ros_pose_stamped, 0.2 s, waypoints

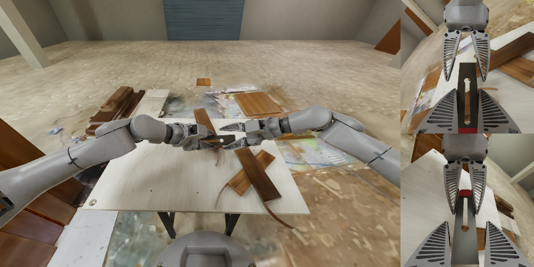R 530 -74 172, 34 75 -57, 82 7 57, 78. L 522 -27 170, 46 -67 -58, -82 -7 -56, 45. Base. Camera 55 24 629, 75 1 -67, 0 -100 -1
right_pose: {position: {x: 0.5302, y: -0.0745, z: 0.1724}, orientation: {x: -0.510, y: -0.725, z: -0.454, w: 0.086}}
right_gripper: {position: 0.0782}
left_pose: {position: {x: 0.5223, y: -0.0268, z: 0.1701}, orientation: {x: 0.574, y: -0.680, z: 0.454, w: 0.046}}
left_gripper: {position: 0.0450}
base: {forward: 0.0000, left: 0.0000, turn_left: 0.000}

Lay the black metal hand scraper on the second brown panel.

right_pose: {position: {x: 0.5313, y: -0.0750, z: 0.1726}, orientation: {x: -0.510, y: -0.725, z: -0.455, w: 0.086}}
right_gripper: {position: 0.0777}
left_pose: {position: {x: 0.5231, y: -0.0264, z: 0.1708}, orientation: {x: 0.574, y: -0.680, z: 0.454, w: 0.045}}
left_gripper: {position: 0.0401}
